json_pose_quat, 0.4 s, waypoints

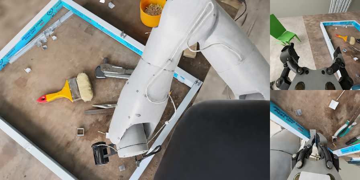R 263 -44 97, 0 0 -100, 68 -74 0, 2. L 457 338 259, 92 -27 -27, -27 -96 4, 121. Camera 211 25 945, 15 -28 -95, -88 -48 0
{"right": {"position": [0.263, -0.044, 0.097], "rotation": [0.001, -0.932, -0.363, -0.003], "gripper": 0.002}, "left": {"position": [0.457, 0.338, 0.259], "rotation": [0.098, 0.792, -0.098, 0.594], "gripper": 0.121}}

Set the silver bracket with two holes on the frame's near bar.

{"right": {"position": [0.212, -0.082, 0.090], "rotation": [-0.004, -0.792, -0.610, -0.017], "gripper": 0.000}}
